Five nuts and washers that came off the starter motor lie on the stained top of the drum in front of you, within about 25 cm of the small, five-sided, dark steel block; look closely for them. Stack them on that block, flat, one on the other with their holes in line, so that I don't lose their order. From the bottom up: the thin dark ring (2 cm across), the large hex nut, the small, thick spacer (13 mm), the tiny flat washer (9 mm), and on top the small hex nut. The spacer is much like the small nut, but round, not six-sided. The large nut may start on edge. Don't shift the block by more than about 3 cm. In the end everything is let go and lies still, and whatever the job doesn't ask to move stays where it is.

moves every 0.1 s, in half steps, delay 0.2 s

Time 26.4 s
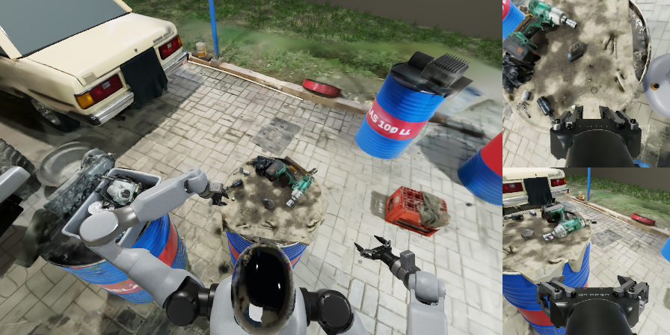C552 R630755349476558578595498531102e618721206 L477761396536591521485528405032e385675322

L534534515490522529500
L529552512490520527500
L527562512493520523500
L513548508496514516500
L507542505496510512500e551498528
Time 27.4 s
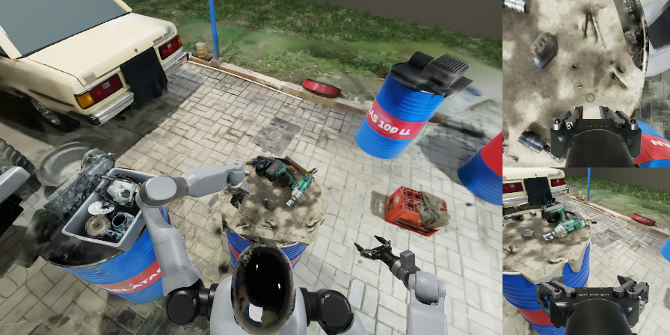C552 R630755349476558578595498531102e618721206 L489781400505600503451506413032e422664349

L500514500499502504500
L502514502499504504500
L502518500
L500516500499502504500
L500516500499504504500
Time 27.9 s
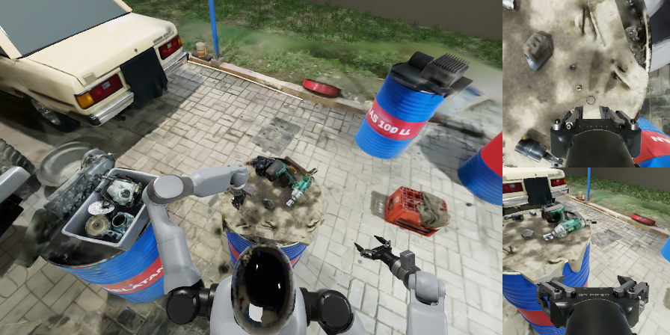C552 R630755349476558578595498531102e618721206 L490785400502600502448503415032e426666351

L500514502
L498508502
hold
hold
hold
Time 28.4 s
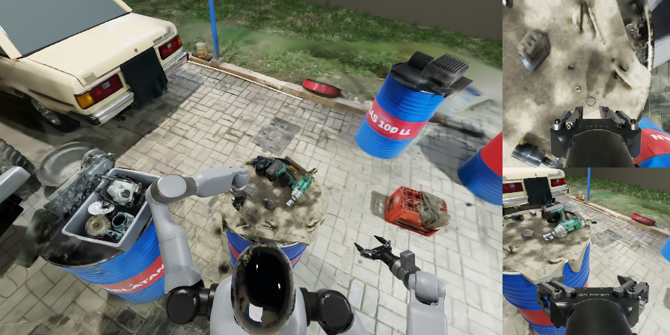C552 R630755349476558578595498531102e618721206 L490788400501600502447502415032e428667353

L502512498
L503518496
L503520494
L503516496
L501512496
L498512498
L500514498
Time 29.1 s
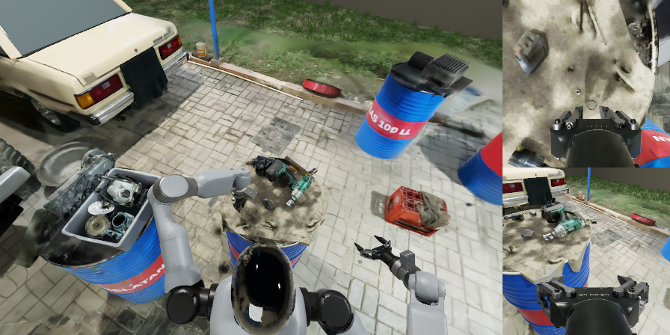C552 R630755349476558578595498531102e618721206 L491791400501600502446502416032e429669354

L500510498
L500508498
L498508500
L498506500
L498504500
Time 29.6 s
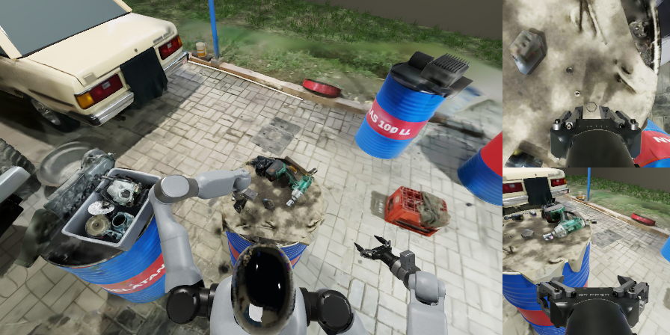C552 R630755349476558578595498531102e618721206 L491793399501600502446502416032e429670354

L498504500
L498504500
L498504498
L498504498
L498504498
L498504498
L498504498
L498504498
L498504498
L498504498
L498504498
L498502498
hold
L498502498498500502483
L498502498498500502483
L500502500500500500487
L500500500500500500495
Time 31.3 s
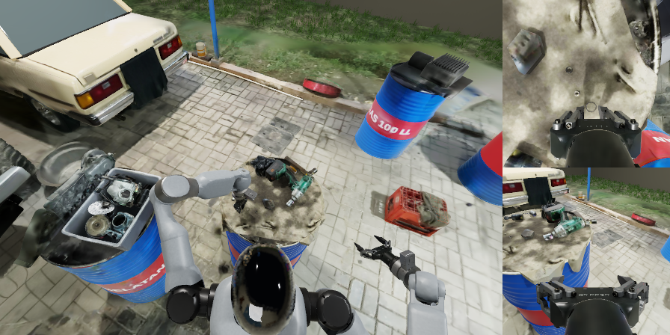C552 R630755349476558578595498531102e618721206 L491794399500600501446501416024e430670355

L498500500500500500495
L498500500500500500495
L500500500500500500505
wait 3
L498494500
L498488500
L516466504
L533448509
L556448518
L564460521
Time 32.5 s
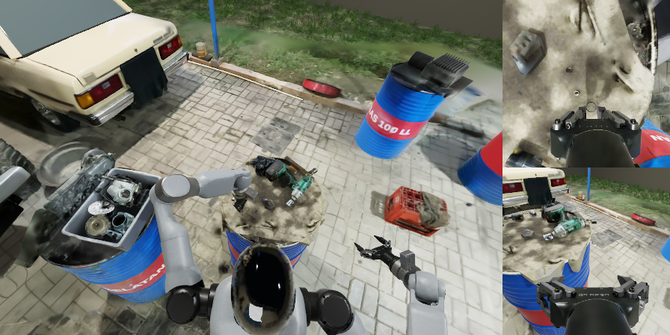C552 R630755349476558578595498531102e618721206 L492790399499600501446500416020e431669354

L564468519
L566480522
L570490522
L570494520e550530519
L570494522e548534517
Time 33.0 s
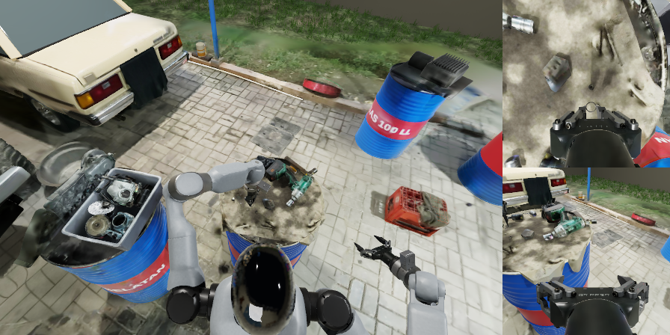C552 R630755349476558578595498531102e618721206 L508783404500600501446501416020e443668357

L566496522
L558494519
L538494516
L533498511
L529502508
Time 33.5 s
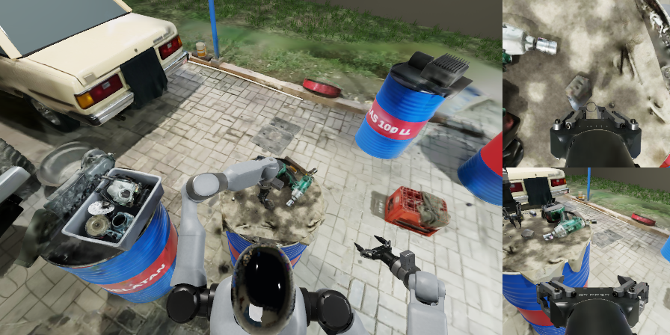C552 R630755349476558578595498531102e618721206 L523783408499600501446501416020e455674360

L528502504e515524506
L521500505e507522507
L518498503
L514502504
L510506503
